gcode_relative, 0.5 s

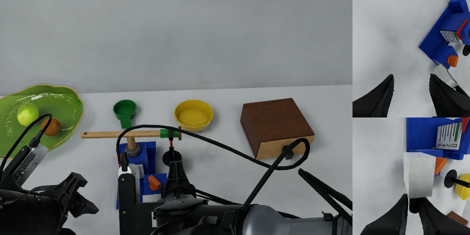R 262 30 61, 59 4 -80, 80 4 59, 14. L 220 185 92, 34 -35 -87, 62 -61 49, 47. Camera 8 25 540, 69 0 -72, -3 -100 -3

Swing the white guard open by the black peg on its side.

T1 G91 G1 X-2.0 Y-0.1 Z-2.3 A-0.2 B0.2 C0.1 S31.7
T2 G91 G1 X0.0 Y0.0 Z0.0 A0.0 B0.0 C0.0 S47.6
